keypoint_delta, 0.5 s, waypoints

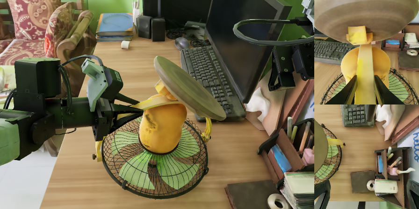R 253 255 336, -3 89 45, 100 2 3, 98. L -50 333 359, 89 26 37, 35 10 -93, 22. Camera 560, -1 67 74, 100 1 0

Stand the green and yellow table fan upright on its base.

L593392538413624496428631455
